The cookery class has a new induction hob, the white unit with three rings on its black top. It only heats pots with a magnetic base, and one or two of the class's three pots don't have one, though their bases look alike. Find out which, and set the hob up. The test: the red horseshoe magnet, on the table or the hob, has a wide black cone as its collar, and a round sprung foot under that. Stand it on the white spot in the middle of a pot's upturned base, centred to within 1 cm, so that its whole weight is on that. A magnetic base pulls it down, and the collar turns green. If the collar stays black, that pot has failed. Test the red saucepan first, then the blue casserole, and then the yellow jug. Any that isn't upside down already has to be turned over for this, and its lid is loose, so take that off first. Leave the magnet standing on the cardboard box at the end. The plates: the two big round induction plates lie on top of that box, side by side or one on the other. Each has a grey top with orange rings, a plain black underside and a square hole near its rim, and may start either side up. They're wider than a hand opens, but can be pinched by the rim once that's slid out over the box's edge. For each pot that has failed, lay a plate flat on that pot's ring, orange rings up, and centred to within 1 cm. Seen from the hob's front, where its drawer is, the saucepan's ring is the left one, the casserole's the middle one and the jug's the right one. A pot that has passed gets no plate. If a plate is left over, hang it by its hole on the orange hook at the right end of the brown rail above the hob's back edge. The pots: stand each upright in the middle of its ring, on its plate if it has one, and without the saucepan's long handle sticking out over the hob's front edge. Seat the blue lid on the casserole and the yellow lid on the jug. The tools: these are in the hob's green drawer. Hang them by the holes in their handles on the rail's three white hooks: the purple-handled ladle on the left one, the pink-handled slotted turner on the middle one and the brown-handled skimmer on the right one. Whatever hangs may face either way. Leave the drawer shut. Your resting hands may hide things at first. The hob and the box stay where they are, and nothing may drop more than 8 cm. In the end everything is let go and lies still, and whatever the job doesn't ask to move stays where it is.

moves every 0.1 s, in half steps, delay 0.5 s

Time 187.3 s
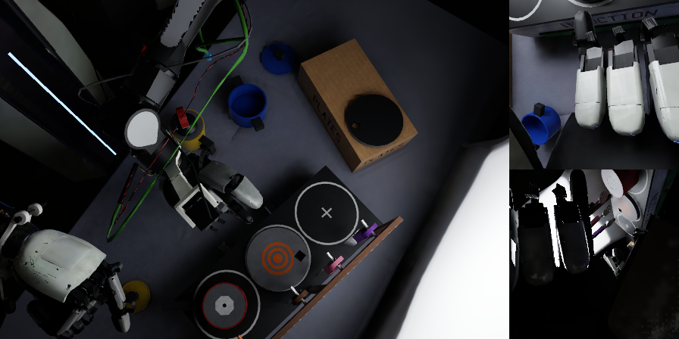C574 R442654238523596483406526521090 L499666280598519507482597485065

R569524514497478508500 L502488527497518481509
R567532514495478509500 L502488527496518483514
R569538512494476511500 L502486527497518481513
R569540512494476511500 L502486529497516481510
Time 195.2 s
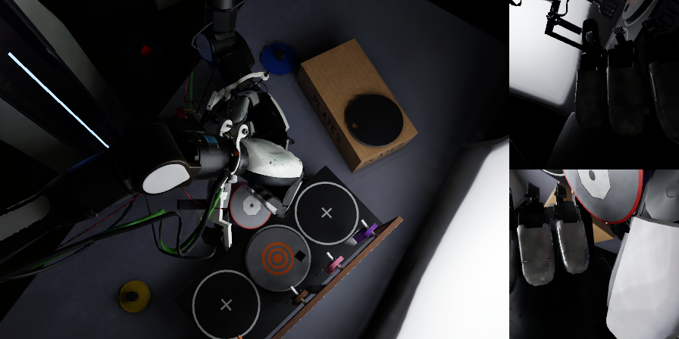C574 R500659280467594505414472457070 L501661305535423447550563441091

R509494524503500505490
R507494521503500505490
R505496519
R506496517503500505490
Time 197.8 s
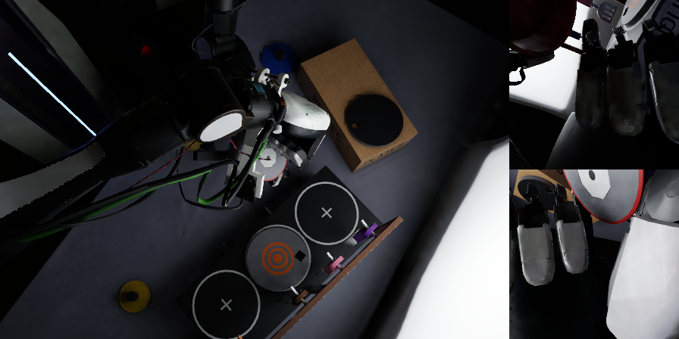C574 R505654296454588512420464453070 L501660302533423445552564443091

L500502500502500500460
L500502500502500500460
L500502500502500500460
hold
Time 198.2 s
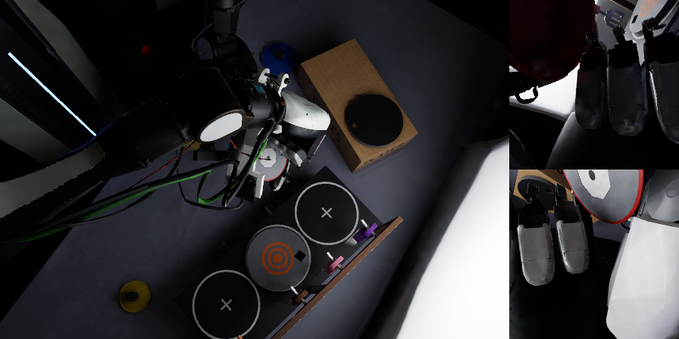C574 R505654296454588512420464453070 L502655298533423445552563443077

hold
hold
hold
R500500500502500500529
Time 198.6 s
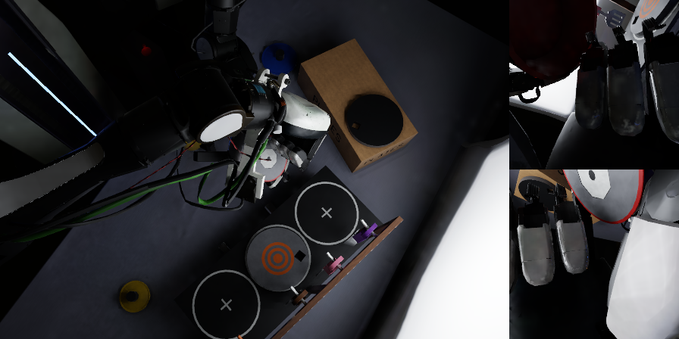C574 R505654296454588512420464453070 L502655298533423445552563443070

R500500500502500500529
R500500500502500500523
R503502496498500500514 L498494500
R503502494498500500509 L498494500
R503502494498498500506 L500496500
R503502494496498499505 L500496500
R501502494 L500496500
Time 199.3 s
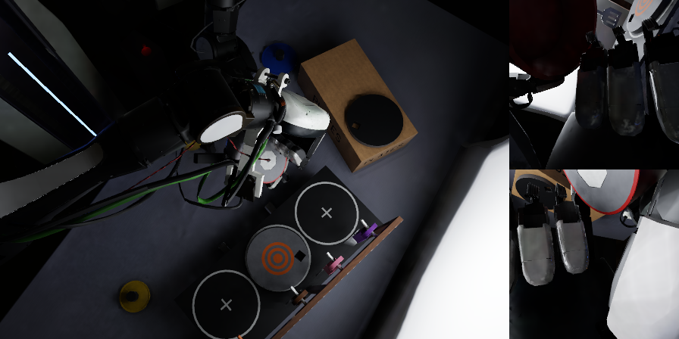C574 R505654297453587514420464452082 L501656298533425443552565444070

R501502496
R503498494
R505492495
R510476498
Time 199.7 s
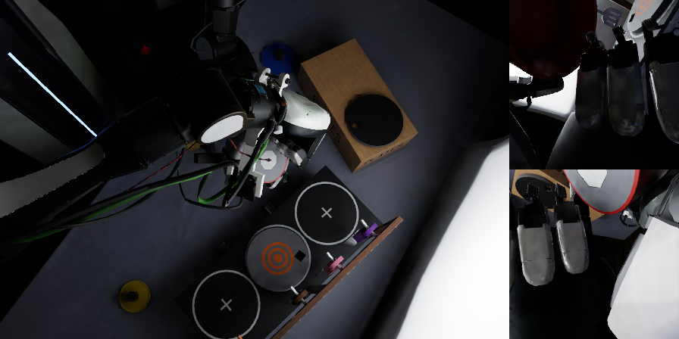C574 R505654297453587514420464452089 L502656298533424443552565444070

R516464498
R508452489496502499500
R495448477496506499500
R474454460494508501500
R459464447492510503500
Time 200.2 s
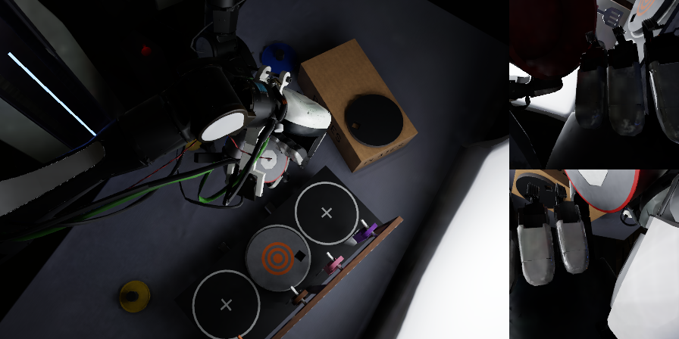C574 R505652297453587514420464452090 L502656298533424444552564444070

R456474443491510505500
R452478440492510503500
R448478440492512503500
R444480439492512503500
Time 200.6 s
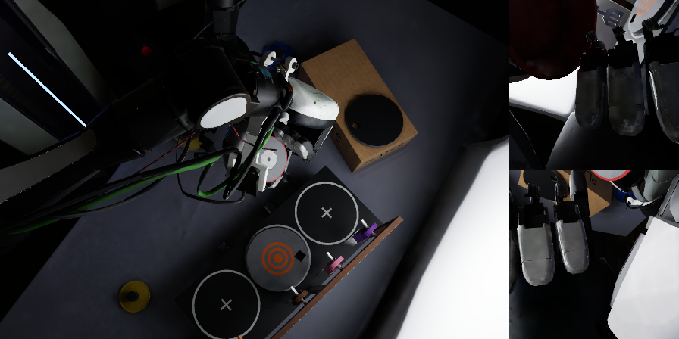C574 R506644296453587513419463453090 L502655298533424444552564444070

R442488439490514501500
R440498441490516499500
R438502442490514499500
R436510444490516499500 L500500500500500502490
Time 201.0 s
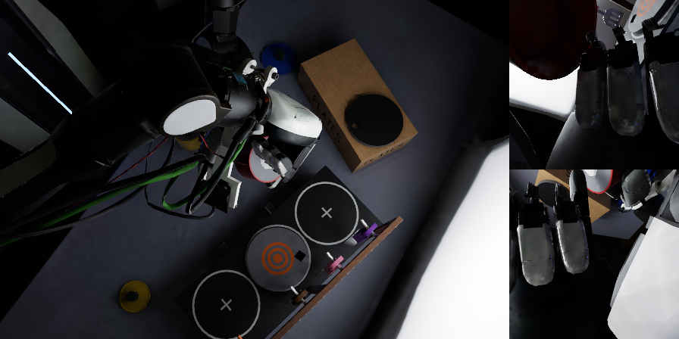C574 R497637288452586514417460461090 L502655298533424444552564444070

R436514444488518496500 L502500498
R433518446488518496500 L502500498499500504490
R455512463492510499500
R455512463492510499500 L505500495499500508490
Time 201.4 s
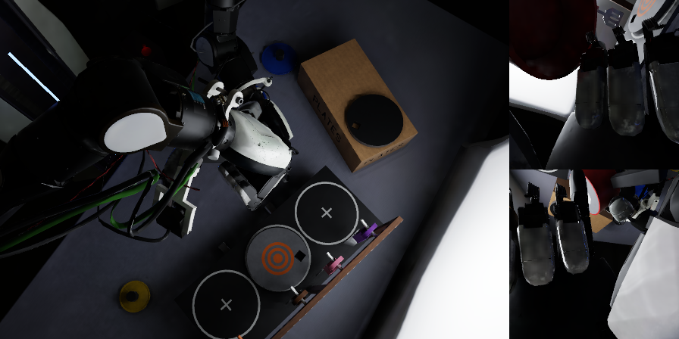C574 R486635278453587514414458472090 L502655298533424444552564444070

R448512456490516497500 L509498491498498514490
R436516452490518497500 L512498490499498518490
R455512461492512499500 L507500495500498512490
R453512463494512499500 L507498493500498514490
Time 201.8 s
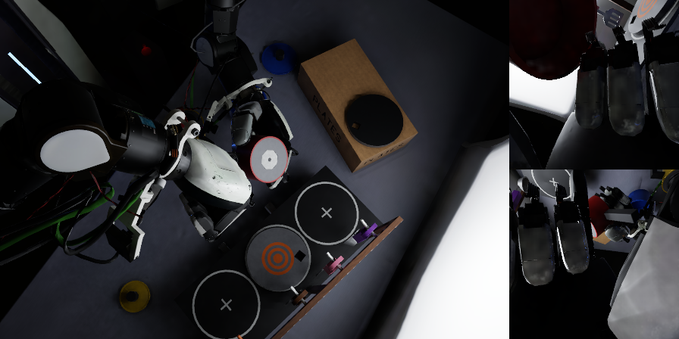C574 R476636270456589514411458484090 L502655298534424444551565443070

R446512458492516497500 L514498490499498522490
R436516452490518497500 L516496488498498526490
R453512461492512499500 L509498493500498516490
R453512465492512499500 L507498493500498516490
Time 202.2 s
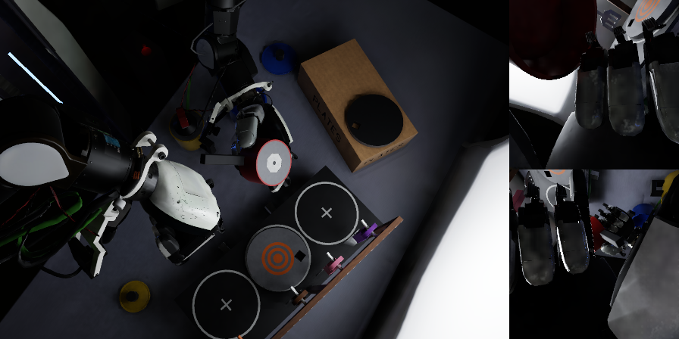C574 R467638264459590514409459494090 L503655296541426446546568442070

R446514458490516497500 L509500491497498522490
R436516454490518497500 L512498488496498526490
R453512465494514499500 L507500493500500516490
R452514467494514499500 L507500493500500516490
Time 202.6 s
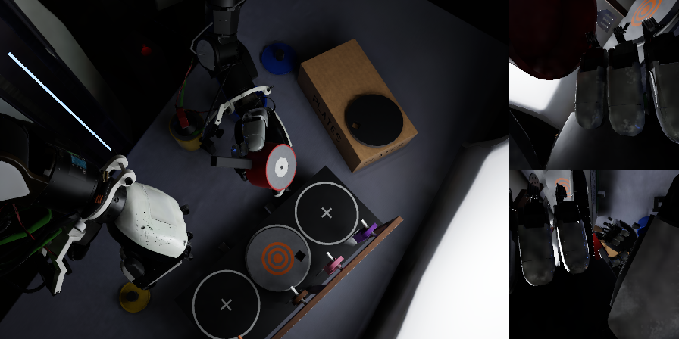C574 R457641257462591514408461506090 L506654294552432447536573442070

R445516460492516497500 L509500491499498522490
R434520454490520499500 L508498489498498526490
R432532454492522501500 L508498489498498528490
R435542458496522501500 L508500489498498528490
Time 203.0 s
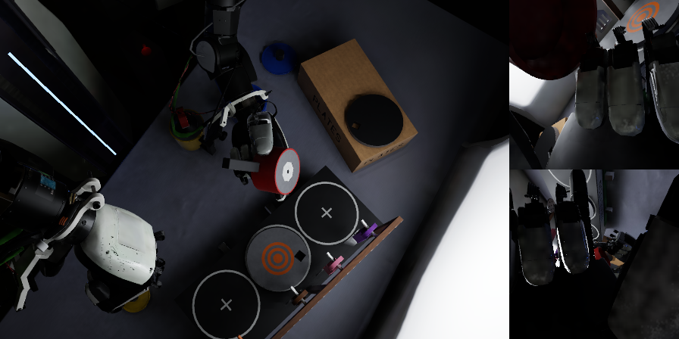C574 R448643250465593513408463516090 L507653293561439449526576441069

R442542467498518502500 L505500491498498524490
R450542470497516504500 L504500488498498530490
R457546475497514504500 L504500486498498538490
R472532484497508504500 L500500486498500538490
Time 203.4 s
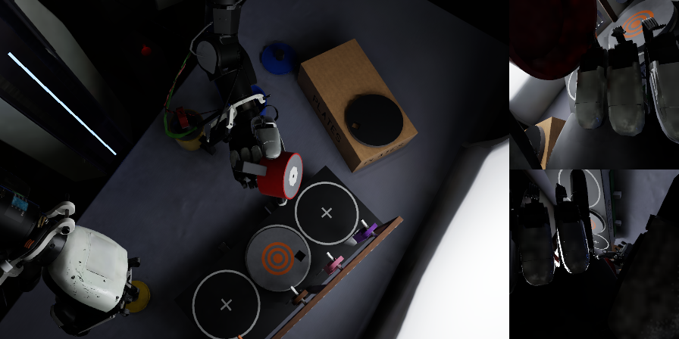C574 R439645244469594512410467528090 L509653291571449451515579440069

R483512489 L498500486496500538490
R495502493 L494500485498500538490
R499500494 L492500487498500540490
R499498494 L490500488498500542490
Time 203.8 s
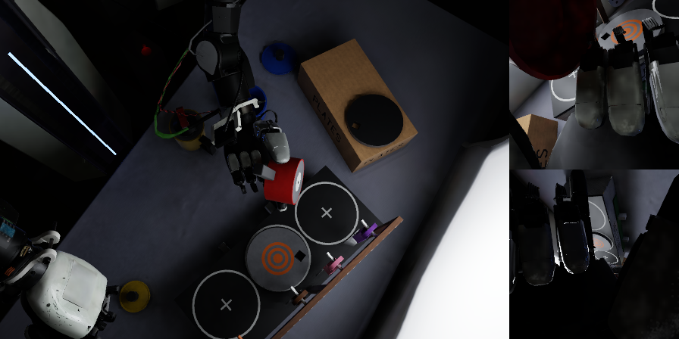C574 R431652239470594515413467537090 L511653289580462453502579439069

R497498495 L484500487498502538490
R497498495 L490504486500502538490
R497500495 L498510488502500539490
R497500493 L520522491505496537490
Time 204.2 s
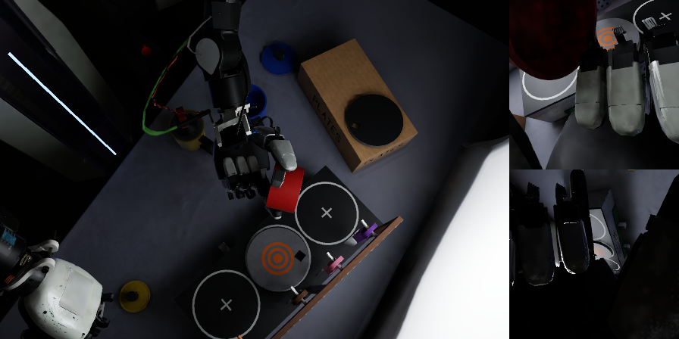C574 R428656238470594516415465540090 L511653286589487455479574437069

R497500493 L539530494507490537490
R497498493 L551538495507488537490
R499498494 L553538494507488535490
R497500495 L549538495507486537490
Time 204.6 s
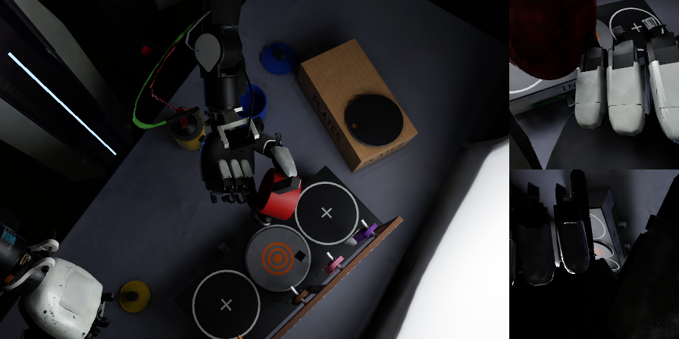C574 R428656238470594516415466540090 L509654284589509455461566436069

R497500495 L547534495507488535490
R497498493 L543530496505490535490
R499498494 L541528498505488537490
R497500493 L535526499504488539490
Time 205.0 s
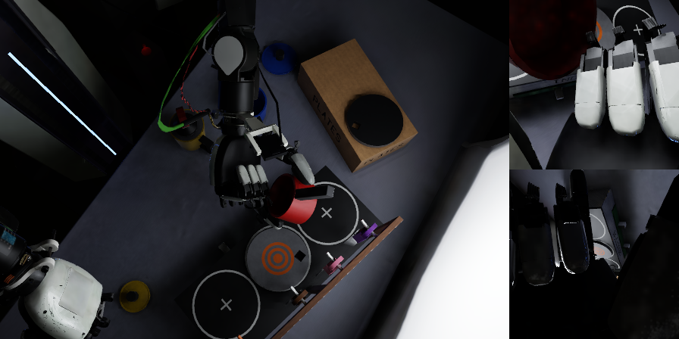C574 R428656238470594516415466540090 L515659283586534462449556435069

R497500495 L531520496503490537490
R497498495 L527516496503490537490
R499498494 L525512496503490537490
R499500494 L521506495500492538490
